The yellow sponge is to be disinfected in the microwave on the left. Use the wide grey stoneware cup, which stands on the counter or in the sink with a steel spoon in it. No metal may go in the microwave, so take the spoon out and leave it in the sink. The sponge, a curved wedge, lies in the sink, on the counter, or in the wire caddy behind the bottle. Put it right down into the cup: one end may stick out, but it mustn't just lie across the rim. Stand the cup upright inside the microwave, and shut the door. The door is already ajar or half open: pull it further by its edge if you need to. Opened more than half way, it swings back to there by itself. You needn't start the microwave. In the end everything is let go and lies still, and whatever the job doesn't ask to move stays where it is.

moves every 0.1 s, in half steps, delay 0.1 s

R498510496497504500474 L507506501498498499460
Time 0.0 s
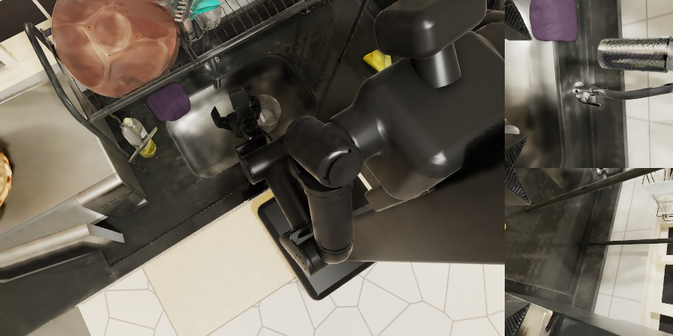C575 R634730443433557548558500582103e665711329 L480767377467559574592500540104e543716257

R495522490496508499474 L513512500497496497460
R493528486493510499478e506482471 L519516503497496497460e482498493
R493528483493510499489e515474468 L517516504497496497460e474498488
R497520485494504498500 L511512502497500500460
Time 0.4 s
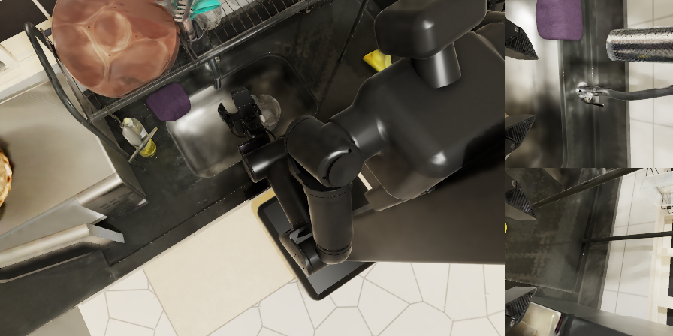C575 R634735441437559551564502577077e665709326 L482770377466561571590500543058e542716257

R493520486496504499500 L511512502498498499468
R495524488494508500500e511478478 L514514502497496497481e480498493
R493528483494510500500e517472475 L517516502495496496493e474498493
R497532482491508498500 L517516502496498499500
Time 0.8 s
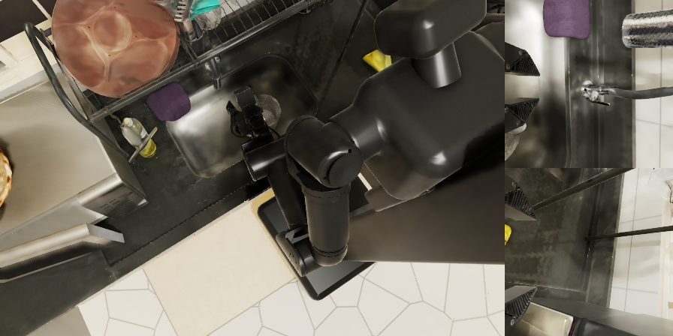C575 R633739439440560552568504573077e667706322 L485772377465563569589499546027e540716256

R492528482493508499500 L516516503497496497500
R492526485494510500500e510478479 L519516503e487502500
R493526483494510500500e515472479 L516516503497496497500e479500497
R496530480493508499500 L517518502496496499500
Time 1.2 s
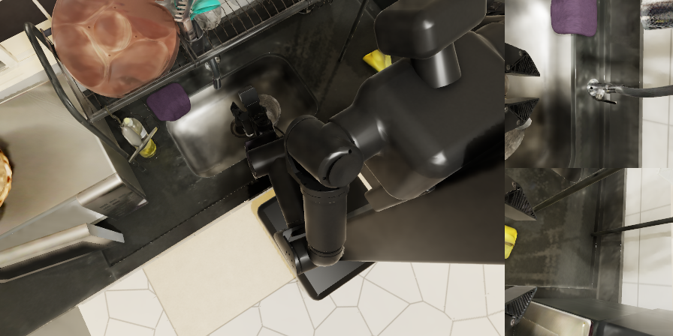C575 R632744437444563554573506568077e668702318 L488775377464565567587499548027e538716257

R492528482493508499500 L517516504496496499500
R493526483494508500500e512478486 L519516503497496497500e490504505
R493526486494508500500e519472487 L516516503497496497500e483502501
R497532482493508499500 L516516503496498499500
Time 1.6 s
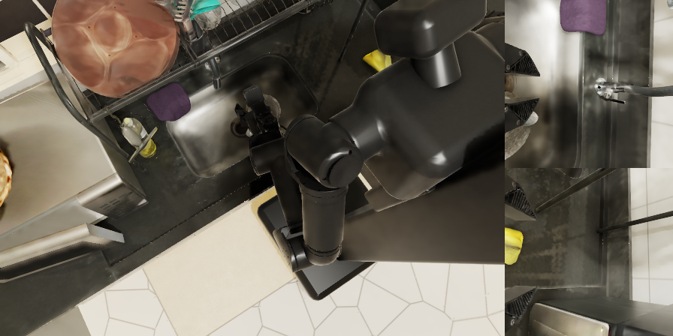C575 R631749434448565556577509563077e669699315 L491779378462567564586499551027e537717257

R494530482494508500500 L517516504497496497500
R494528482494510500500e510480488 L519516503495496496500
R495526485494508500500e521474491 L517516502497496497500e488504505
R496530480493506499500 L516514503497496497500e480504504
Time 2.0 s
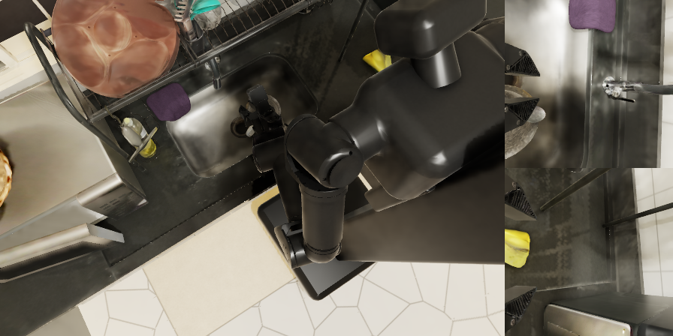C575 R630754432451567557581511557077e670696313 L494781378462569561584499554027e537717259

R494530482494508500500 L517518502497496497500
R493528483496510502500e509482492 L517516504497496497500
R495528485494510500500e520476496 L519518503497496497500e492506509
R497530479493506499500 L516516503497496497500e485504508
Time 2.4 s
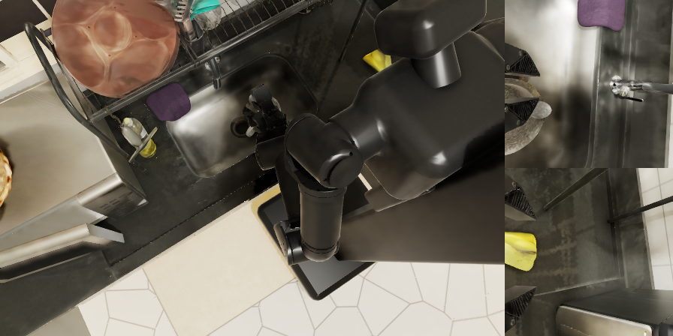C575 R630760429455568558585513551077e671694311 L497785378461571558582499557027e536718260

R494528482494508500500 L516516503496496499500
R495528485496510502500e510486498 L517514504497496497500
R493528483496508502500e521480503 L520516504497496497500e494506510
R497532479493506499500 L517518502497496497500e487506509
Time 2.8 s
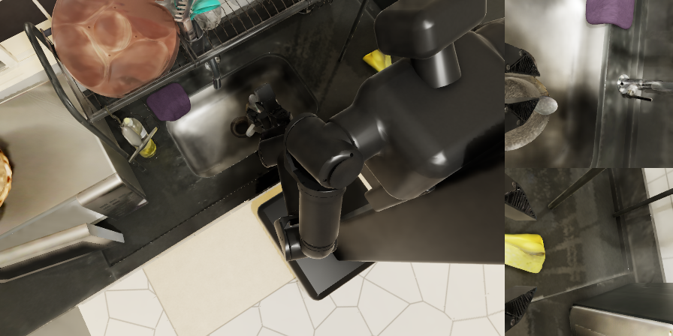C575 R629765427459569559588514545077e672691310 L500788379460574555580499560027e535719262

R494530482494508500500 L516516503497498497500
R492526485496510502500e513490503 L516514503497496497500
R493526486496510502500e522486508 L519516503497494497500
R496530480493506502500 L520518504497494497500e488506514
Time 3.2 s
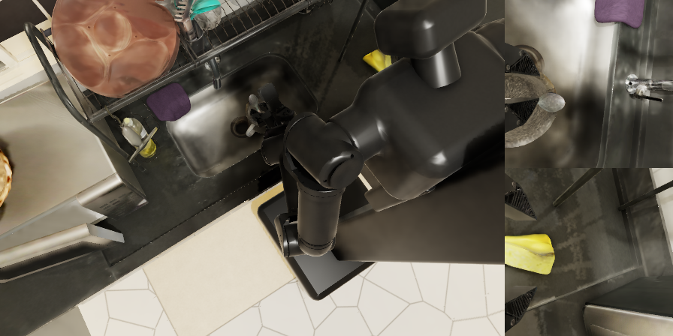C575 R628770424462571559591516539077e674690311 L503791379460575552578499562027e535720264

R494530482493508502500 L517516504497496497500e480506511
R495526485494508500500e512494508 L513514503496498499500
R492524488496508502500e521488513 L513512503
R495524485497506500500 L517514504497496497500
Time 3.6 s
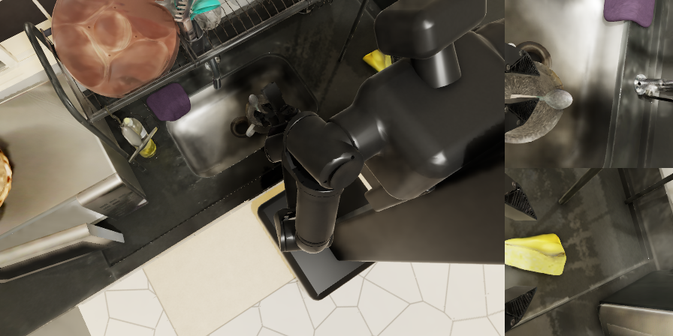C575 R628775422465573559593518533077e675689312 L506794379459577549577500564027e533721266

R496524483494506500500 L513512503e484504510
R496520486496506502500e519492514 L513510503498498499500e475504507
R497518492497506500500e529488522 L507510501498500499500
R496520486 L507508501498498499500
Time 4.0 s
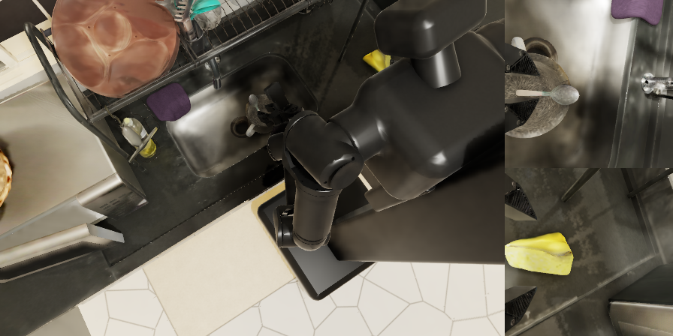C575 R627779420468574559594519528077e677688313 L509796380459578547575500566027e532722268

R494516489497502500500 L507506501
R497512492497504500500 L509506502498498499500e482504508
R498508496e526488522 L504504501e475502507
R498508496499504502500e532484527 L500504503
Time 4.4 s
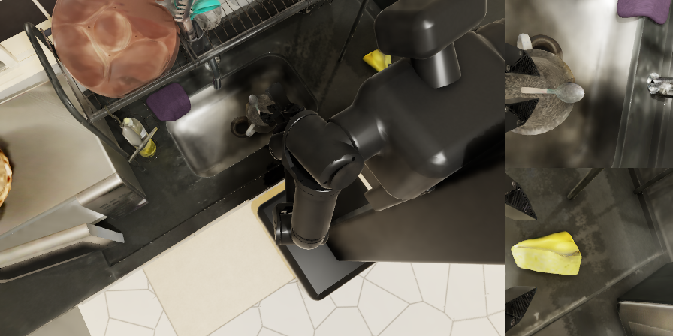C575 R626781418469575559595519525077e679687315 L510797380459579546574500567027e531722269

R498512490 L504506501498498499500
R496512489 L506506500
R500508494497502500500 L506504502e486502507
R500508497e512496513 L504506501e481502507
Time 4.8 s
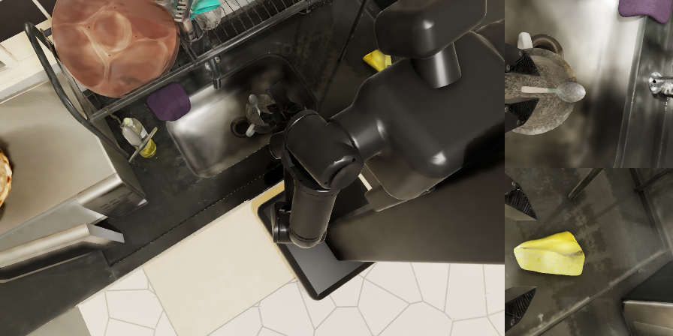C575 R626783417470576558595520524077e683686318 L511798380459580545573499568027e530723270

R497508497500504500500e514496517 L504506501499500502500
R497510495 L504504501
R496512489497502500500 L506504502498498499500
R498508493 L504504501
